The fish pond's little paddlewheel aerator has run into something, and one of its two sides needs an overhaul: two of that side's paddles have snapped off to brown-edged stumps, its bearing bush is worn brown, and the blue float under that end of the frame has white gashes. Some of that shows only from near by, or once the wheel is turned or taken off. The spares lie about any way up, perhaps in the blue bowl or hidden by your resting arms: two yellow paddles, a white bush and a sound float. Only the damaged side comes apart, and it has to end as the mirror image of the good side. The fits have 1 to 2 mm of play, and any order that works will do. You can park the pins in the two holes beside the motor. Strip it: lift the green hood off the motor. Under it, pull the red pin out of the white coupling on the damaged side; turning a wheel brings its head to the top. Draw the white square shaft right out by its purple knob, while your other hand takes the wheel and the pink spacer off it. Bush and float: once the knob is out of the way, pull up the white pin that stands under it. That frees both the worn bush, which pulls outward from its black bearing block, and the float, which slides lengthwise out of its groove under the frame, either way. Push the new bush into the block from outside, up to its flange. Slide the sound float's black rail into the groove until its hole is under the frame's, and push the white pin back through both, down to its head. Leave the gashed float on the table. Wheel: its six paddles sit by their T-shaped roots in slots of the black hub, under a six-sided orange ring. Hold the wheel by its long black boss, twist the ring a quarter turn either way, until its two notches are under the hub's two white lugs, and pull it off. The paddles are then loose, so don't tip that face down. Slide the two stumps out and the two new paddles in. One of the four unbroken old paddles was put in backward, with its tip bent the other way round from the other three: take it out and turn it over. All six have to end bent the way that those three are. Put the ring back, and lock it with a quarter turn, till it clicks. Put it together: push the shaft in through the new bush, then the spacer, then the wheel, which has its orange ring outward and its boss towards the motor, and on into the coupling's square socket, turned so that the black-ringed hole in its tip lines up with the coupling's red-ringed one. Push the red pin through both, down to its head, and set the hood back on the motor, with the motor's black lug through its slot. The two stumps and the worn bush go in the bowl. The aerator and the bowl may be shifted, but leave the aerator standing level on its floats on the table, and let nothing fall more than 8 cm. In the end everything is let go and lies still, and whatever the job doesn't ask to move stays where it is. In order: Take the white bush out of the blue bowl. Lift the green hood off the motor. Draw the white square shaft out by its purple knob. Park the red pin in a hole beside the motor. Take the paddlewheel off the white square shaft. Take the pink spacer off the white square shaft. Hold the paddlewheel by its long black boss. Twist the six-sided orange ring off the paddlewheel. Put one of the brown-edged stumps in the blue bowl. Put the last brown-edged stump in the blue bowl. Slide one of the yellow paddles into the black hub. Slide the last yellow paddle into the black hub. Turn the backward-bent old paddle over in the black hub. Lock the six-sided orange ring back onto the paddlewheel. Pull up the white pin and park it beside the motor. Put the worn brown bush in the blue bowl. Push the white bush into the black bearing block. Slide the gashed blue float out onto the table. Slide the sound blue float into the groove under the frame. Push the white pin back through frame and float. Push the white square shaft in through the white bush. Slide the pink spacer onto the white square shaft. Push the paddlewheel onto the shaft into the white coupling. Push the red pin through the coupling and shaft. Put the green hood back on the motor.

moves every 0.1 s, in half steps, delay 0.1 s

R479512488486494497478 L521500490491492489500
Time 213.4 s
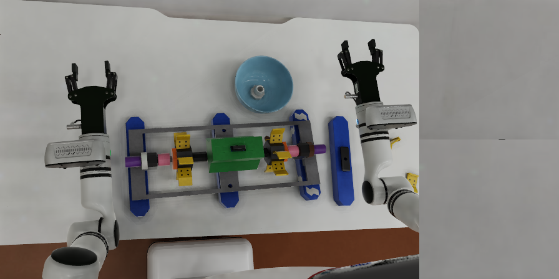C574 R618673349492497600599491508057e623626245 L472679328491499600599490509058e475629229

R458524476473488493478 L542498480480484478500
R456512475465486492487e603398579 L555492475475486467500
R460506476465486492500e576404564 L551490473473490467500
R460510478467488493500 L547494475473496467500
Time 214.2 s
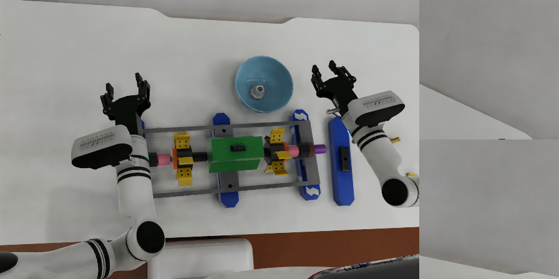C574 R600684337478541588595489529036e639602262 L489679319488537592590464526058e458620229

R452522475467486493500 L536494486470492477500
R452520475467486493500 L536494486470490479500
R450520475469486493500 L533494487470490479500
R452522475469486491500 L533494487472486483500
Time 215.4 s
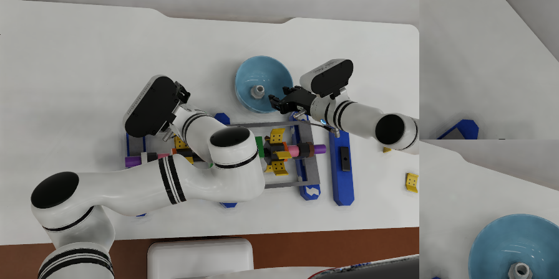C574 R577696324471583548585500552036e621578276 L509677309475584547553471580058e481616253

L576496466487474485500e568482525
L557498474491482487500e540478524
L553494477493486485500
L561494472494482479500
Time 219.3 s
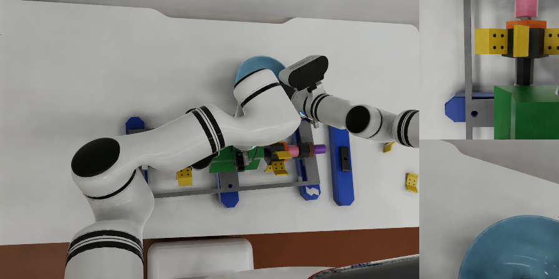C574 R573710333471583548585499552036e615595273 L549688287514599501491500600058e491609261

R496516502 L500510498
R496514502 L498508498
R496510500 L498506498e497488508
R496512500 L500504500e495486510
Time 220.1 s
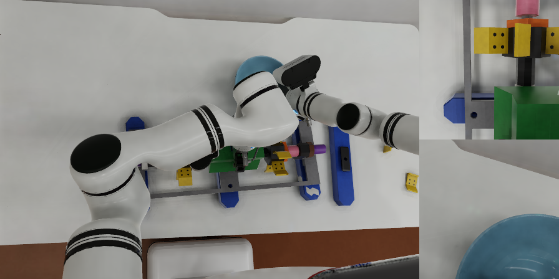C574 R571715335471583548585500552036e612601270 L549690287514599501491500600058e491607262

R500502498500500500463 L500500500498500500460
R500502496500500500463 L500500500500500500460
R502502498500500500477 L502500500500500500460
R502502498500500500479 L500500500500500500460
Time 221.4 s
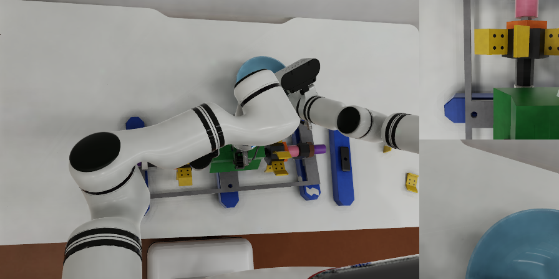C574 R571713331471584546585500553022e613596272 L549687287514599501491500600046e490606263

R522388500 L498426502
R534396485503498494490 L494412501
R544406478499496486490 L487406505500498500490
R549440475496492481490 L461442504502486502490
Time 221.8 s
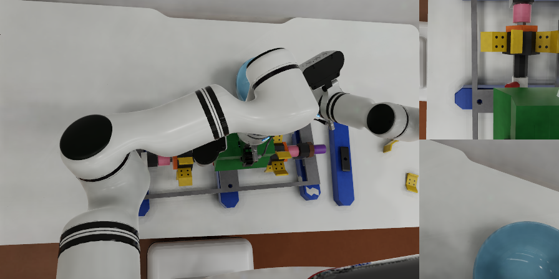C574 R576695326473585545584498554022e615576276 L548672286514599500491501600046e489600266

R544464480496490479490 L436484501502476502490
R545484472492490479490 L424504496500476502490
R539488472492488479490 L424506498500474502490
R541488472494488477490 L424508496500472502490
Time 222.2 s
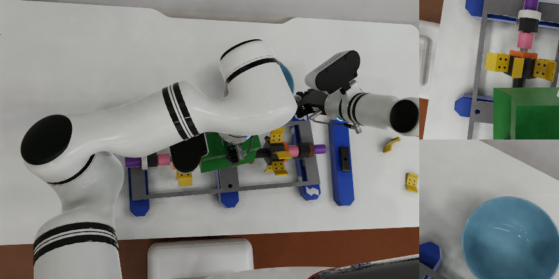C574 R586690319483591538579489561022e610563276 L537667285513599503476501597046e480599265

R539490470494490479490 L424510496500474502490
R535492467492488479490 L424510496500474502490
R541494468490488477490 L422508496500472502490
R537494468492488479490 L424508496500474504490
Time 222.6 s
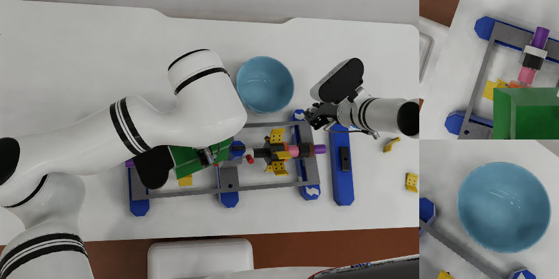C574 R595688311495595531571482568022e603557274 L523669284512599505459501591046e469602259

R537496468492488479490 L424510496500474504490
R544498466490488479490 L424512496500474502490
R541500468490490479490 L424512494500474502490
R542502466490490479490 L424514496500472502490
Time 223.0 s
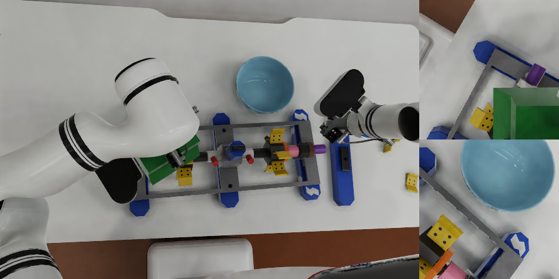C574 R604688303507597524562477575022e595556272 L509671283510599506443501582046e459603252

R542506464488488481490 L424518496500472500490
R544506464488488481490 L424518494500472502490
R544508464488490481490 L424520494500474502490
R542510464488490481490 L426522494502474500490
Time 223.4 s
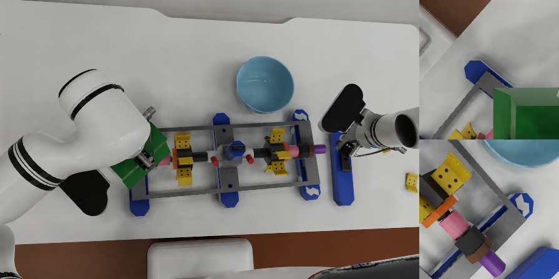C574 R614690295519597516553476581022e589558271 L495674282508599507429500571046e451604243

R546512464486490478490 L422524494500472502490e474512443
R526508483493494487490 L452516495500484502490e487510467
R526510481493494489490 L454518493500484500490
R539514472487492485490 L444524494500478500490
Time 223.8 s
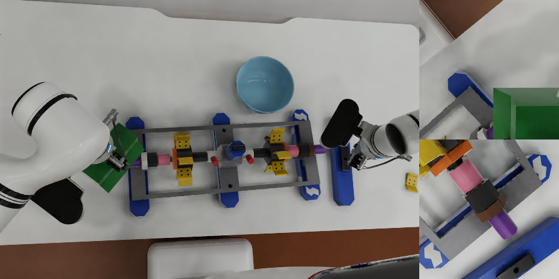C574 R621692288530595509546477586022e583562270 L483678281507599509420500560046e446606234

R548520461484490480490 L424530492500472502490
R527514477491494489490 L452518495500484500490
R529514477491496489490 L452522493500484502490
R541520472487494485490 L444528496502478500490
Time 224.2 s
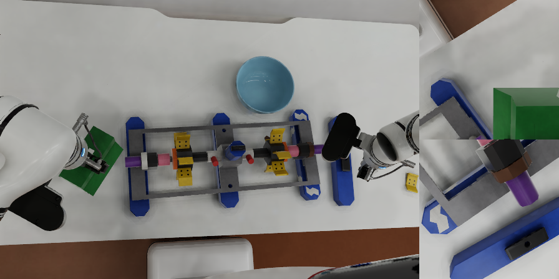C574 R629695282539592503540481590022e581569269 L473682280505599510412500548046e443606226

R548526459482492482490 L429534491500474500490
R527518475489494491490 L452522493500484500490
R529518477489496489490 L452522493500484502490
R541522470486494484490 L442528496502478500490
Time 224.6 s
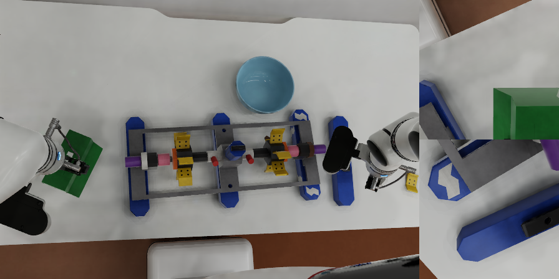C574 R636699276547588496534486593022e579576269 L463687279504599512407500537046e442607220

R549528457482492482490 L429536491500474500490
R529518473489496491490 L457524492500484500490
R527518475491496491490 L458524494500484500490
R539522472487494485490 L446530495500480500490
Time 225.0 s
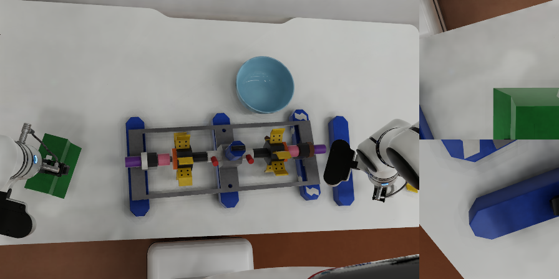C574 R644703269556582489530492595022e579586267 L452692278503599513403500524046e442608216

R547528457482492482490 L431536489500476500490
R527520471489494491490e516534498 L458522494500484500490
R514526483494498495490e524528500 L461524492500484500490
R510536497496498496490 L450530495502480500490
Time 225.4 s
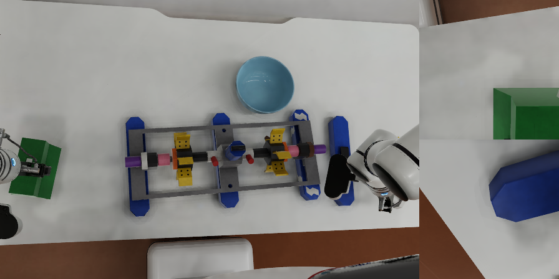C574 R651708263564576484526498597022e581596265 L442698278501599514401500511046e442609214

R511540493496498496490 L443532490500478500490
R507530487 L459524492500484500490
R505520494 L478526496500492500490
R500514502e520508504 L490530499
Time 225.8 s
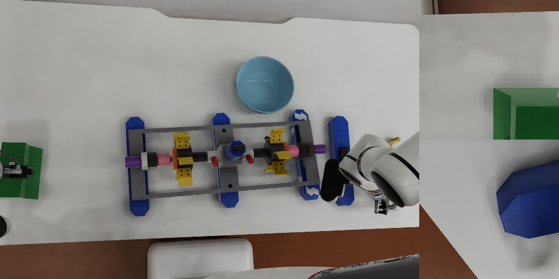C574 R653714262565574483525500597022e585602264 L433704277499599515400499500046e443610214

R500510504e519504506 L494530497498496500490
R503506506 L494524499
R501504506 L496520500
R499504506 L496516498
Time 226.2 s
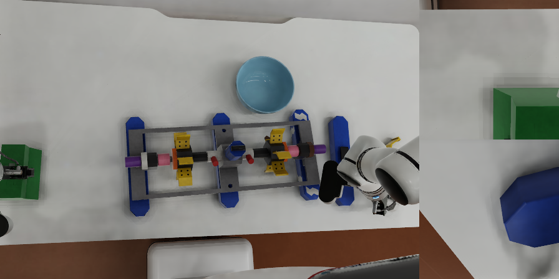C574 R653716261565574483525500597022e587603264 L432708277499599514400500498046e444611216

R500504504 L498512498
R500502504 L498512498
Re515498508 L498514500
R500500504e517496510 L498516498
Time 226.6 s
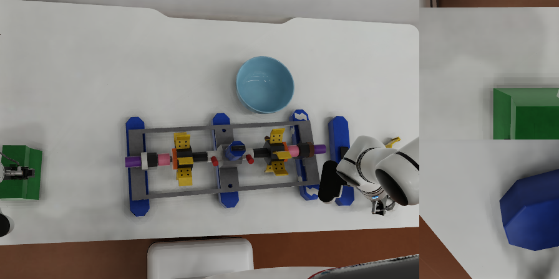C574 R652717261565574483525500597022e588603265 L432711276499599514400500498046e445612216

R503498506 L500510498
L500504498
R498502504
R498502504
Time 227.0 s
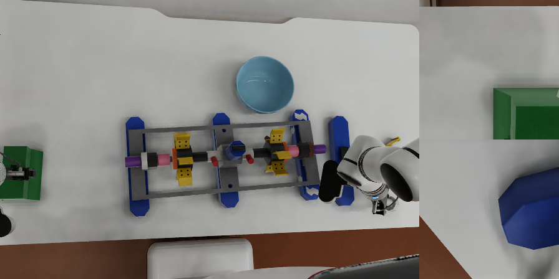C574 R653716262565574483525500597022e589603265 L432712277499599514400500498046e445613217

hold
hold
hold
hold
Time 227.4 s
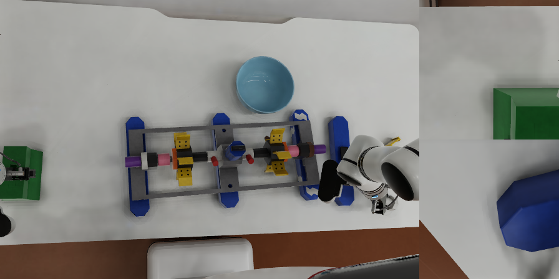C574 R653716262565574484525500597022e589603266 L432712276499599514400499498046e445613217

hold
R500500500498500500518 L500500500500498500514
R500500500498500500518 L500500500500498500512
R500500500500500500515 L500500500500500500511
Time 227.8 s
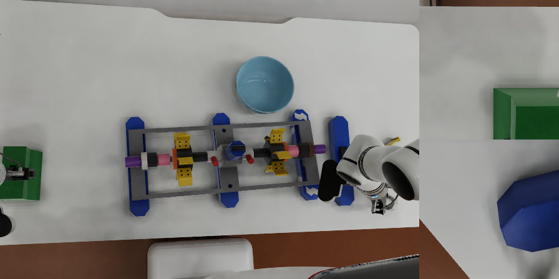C574 R653716262565574483525500597029e590603266 L432712276499599514400499497050e445613217

hold
hold
hold
hold
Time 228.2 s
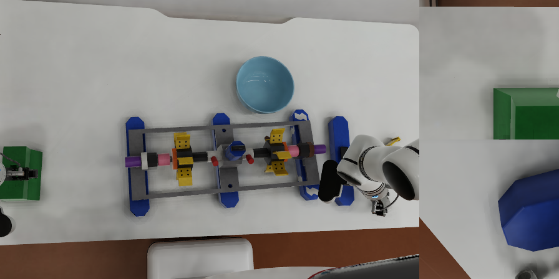C574 R653716262565574483525500597038e589602266 L432712276499599514400499498057e445612216

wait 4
R477474508 L501464494
R454448513 L501426488
R457448528503496510500 L517424492502510500500
R472460535504492519500 L537444496500516502500
R480466534504492521500 L546458499498516500500
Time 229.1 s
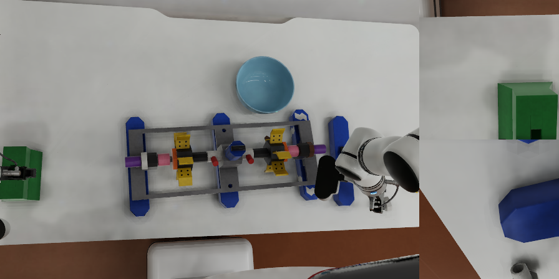C574 R646709264562577484522502597038e585593268 L435700276500599514400500501057e442609213

R483474532504492521500e525436527 L552464501498520502500
R487480531504494521500 L560468504500522502500
R489480531504492522500 L565468509500526500500
R494486519505496515500 L540478504500516500500
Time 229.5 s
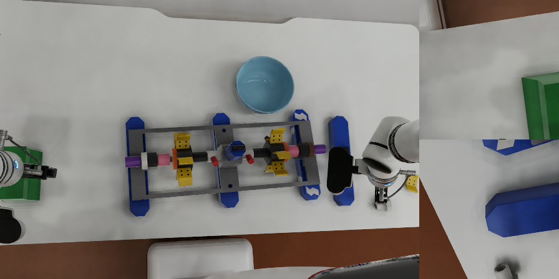C574 R643704270551585489515503599038e589581273 L447693276502599513401500515057e441608213

R492486519504496517500 L542478504500514500470
R490484521502494520500 L554474504498520502470
R491480529504494522500 L565470509500524500481
R492488517503498514500 L542480506500516500500
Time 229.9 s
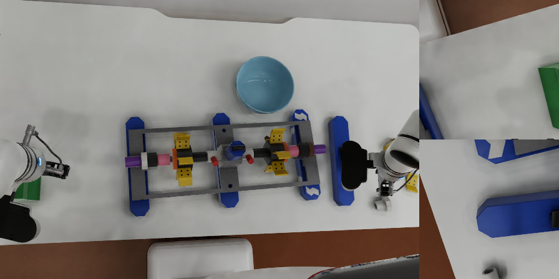C574 R641701274540591493509503600038e596572275 L457688277503599513404500527029e441607216

R495488514503498514500 L544480502498516500500
R488486517502494520500 L556474504498520500500
R492480523506494521500 L569468509500524500500
R494488517505498515500 L546480505500516500500
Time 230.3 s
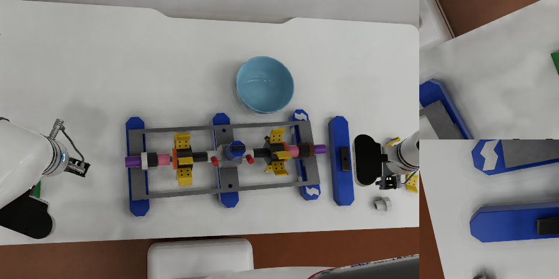C574 R639698278529596496503503600038e607566276 L467683278505599511408500539028e442606222

R491490513505498515500 L548482505500518500500
R488486517506496519500 L558478504498520500500
R488482521508494521500 L573472510500524498500
R494488516507498513500 L548482505500516500500
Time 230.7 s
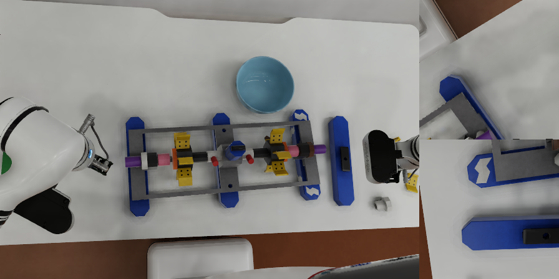C574 R636695282517598501498499600038e617560275 L478679279506599510414500551028e444606229

R493490511509498511500 L548486503500518500500
R481490512511494515500 L560486504498522500500
R478486518514494518500 L576482508500526498500
R487492513509498513500 L550488505500516498500
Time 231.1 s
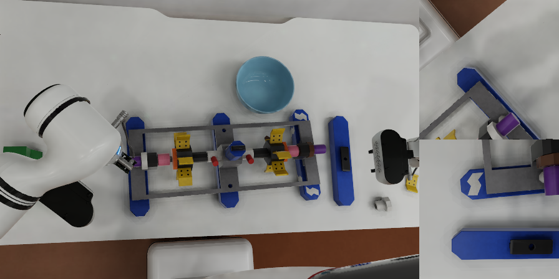C574 R633693285507599508494492599038e623557273 L489675281508599509422500562028e448606237

R485496507511498509500 L550492505500516498500
R479496506519498510500 L562494504500522500500
R465494506521494512500 L576492508500526500500
R471496507513496507500 L550496505500516500500
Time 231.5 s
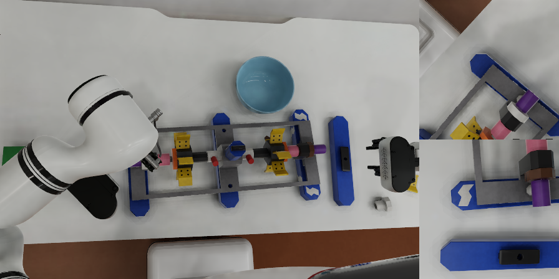C574 R628691287498598521492479597038e620558274 L503673282510599508432501574028e455606246

R478500502514500503494 L550500505500516498500
R472502501520500504494 L560504504500522500500
R468504497522500504500 L576502508500526498500
R481504494514500503500 L552502505500518498500
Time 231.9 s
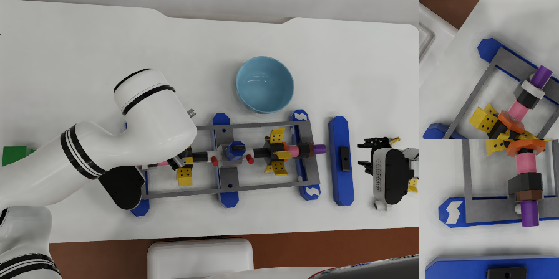C574 R624691288496595532491468594033e614563276 L513674283511599507442501581028e461606251

R483506490514502501500 L550506505500516498500e538508518
R480506496520502502500 L562510506500520500500
R473508489522502504500 L578512504500524498500
R485506490514502501500 L552508503502516498500
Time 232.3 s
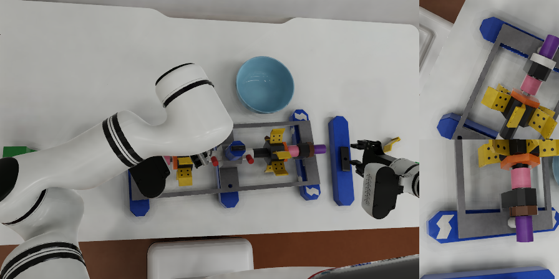C574 R619691288494589545491455589033e610573277 L524675284513599505453501588028e470607256

R483508488512502501500 L548508505502516498500
R476504496520502502500 L560512506500522498500
R473508487522502502500 L576514508500524498500
R485508486512502501500 L550510503500516500500
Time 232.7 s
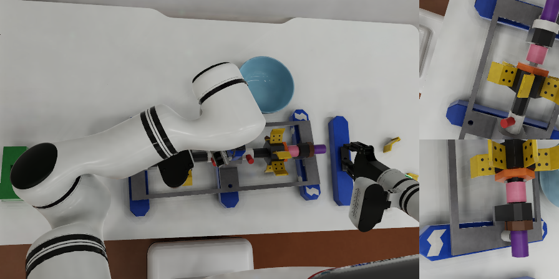C574 R615692288493582556492443582033e609584276 L536677286515599504466501594028e478607260

R495506489 L550508503500516498500
L562512506500520498500
L572514505502522498500
L550510501500516498500
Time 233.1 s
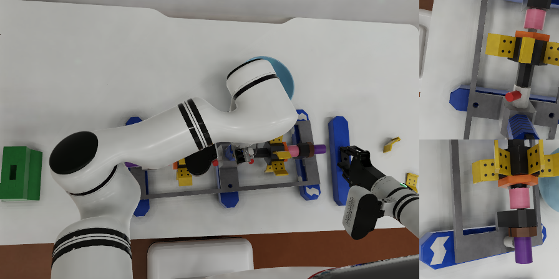C574 R613693286493581559493441580033e609590274 L549679287516599503481500598028e488606263

L540508502500512500500
L538508504500512500500
L538506502500512498500
L528506501500510498500
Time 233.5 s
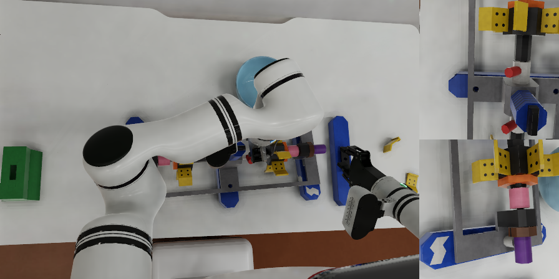C574 R613693286493580559493441580033e609590274 L556681288517599502489500599028e495604264

L524504500500508500500
L520502500500506500500e513482509
L518502500e509480511
L512502505502504500500
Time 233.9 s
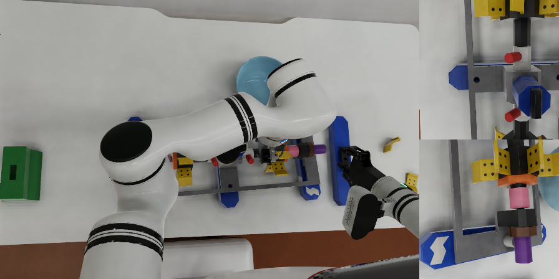C574 R613693286493580559493441580033e609590274 L561682287517599500495500600028e499602265

L512502505502506500500
L514504501
L510502501
L506500499
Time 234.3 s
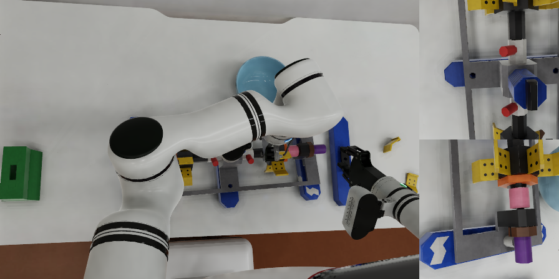C574 R613693286493580559493441580033e609590274 L563682288517599501497499600028e501601266

Le497490506
Le497492506
L497500506
L498500504
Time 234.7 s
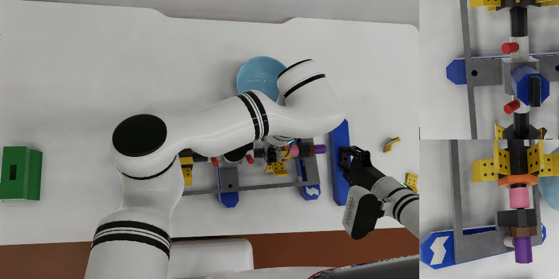C574 R613693286493580559493441580033e609590274 L564682288517598501498500600028e501600266

hold
hold
hold
hold
hold
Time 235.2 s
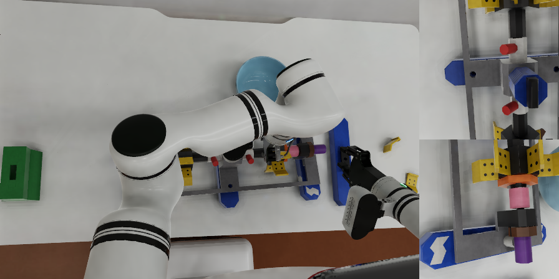C574 R613693286493580559493441580033e609590274 L563682288517599501497500600028e501600266

hold
R479516510
R464530516502500500500
R458530518
R475520509
R484518514502498500500
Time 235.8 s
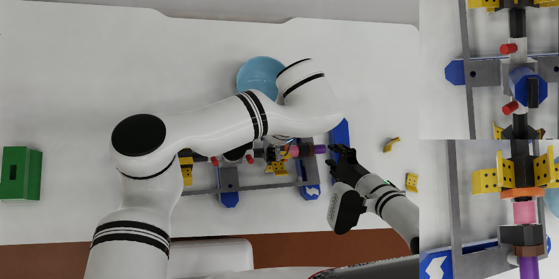C574 R608698289493580560494440580033e605592274 L563682288517599501497500600028e501600266

R492520517
R495520512
R495516508
R497514508
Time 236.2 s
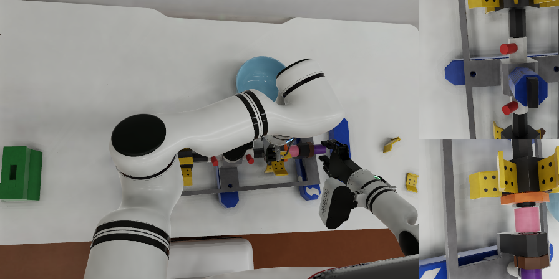C574 R606701292493579561493439579033e604594273 L563682288517599501497500600028e501600266

R497512506
R499512506
R499512508
R499510506
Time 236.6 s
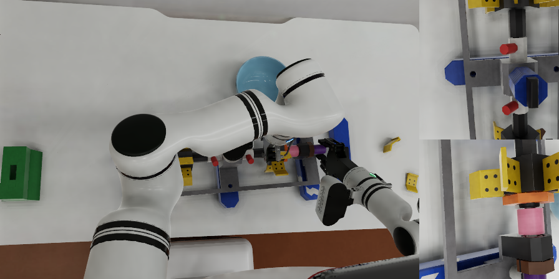C574 R605703294493579560493439579033e604594273 L563682288517599501497500600028e501600266

R500506502
hold
R500502500500500500467
R500502500500500500467
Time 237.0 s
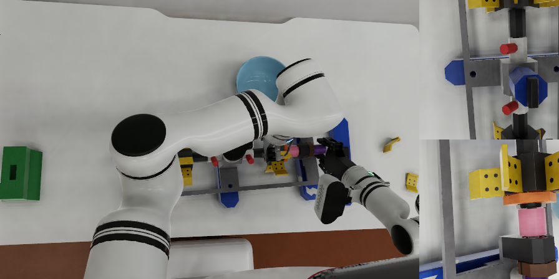C574 R605704294493579560493439579027e604595273 L563682288517599501497500600028e501600266

R500500500500500500479
R500500500500500500479
R500500500500500500479
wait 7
R500500500488500499490
R500500498476500498490
R500498500472500497490
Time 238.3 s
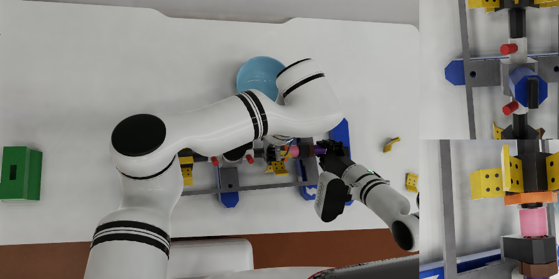C574 R605705294493583556493444582022e603591273 L563682288517599501497500600028e501600266

R500498500472500497490
R500498500472498497490
R500498500472498497490
R500498498472500497490
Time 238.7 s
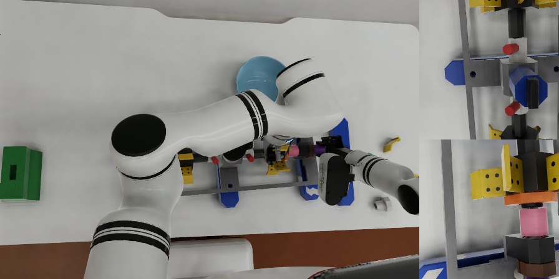C574 R605705294495593536491464593022e603577276 L563682288517599501497500600028e501600266

R500498498472500497490
R500500498472500497490
R500498498472500497490
R500498496472500499490
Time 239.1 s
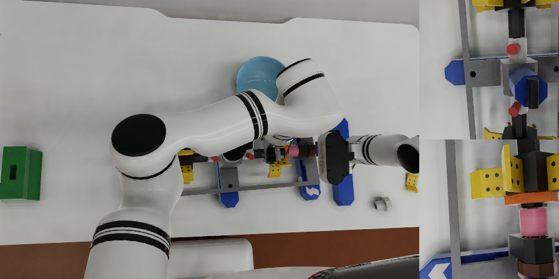C574 R605705294497598519491481598022e607570277 L563682288517599501497500600028e501600266

R502500496472500499490
R502500496472500497490
R502500496472500497490
R502500496484500498490
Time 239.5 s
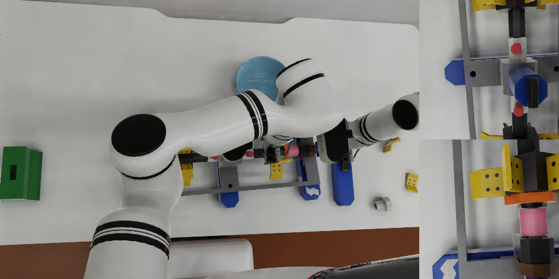C574 R605705293499600499490501600022e614571277 L563682288517599501497500600028e501600266

R502502496
hold
hold
hold
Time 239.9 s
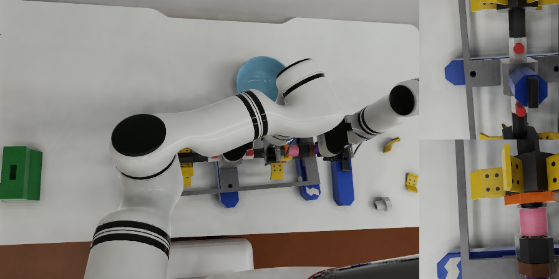C574 R605705293499600495490505599022e615573277 L563682288517599501497500600028e501600266

L486524497508502499500
L475544493514502499500
L469548489512500501500
L481530494508500499500
